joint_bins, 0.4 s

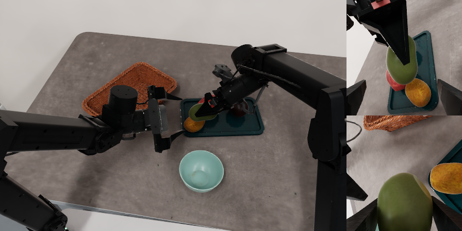R joints 24 120 101 -59 -44 -23, 362 -22 129, -16 69 -71, 71 -41 -57, 56. L joints -30 84 35 27 24 55, 323 44 152, 54 -76 -36, -72 -20 -66, 81. Camera -135 -2 722, 62 8 -78, 13 -99 0

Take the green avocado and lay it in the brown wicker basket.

131 136 141 116 125 127 47 128 131 124 140 130 133 232
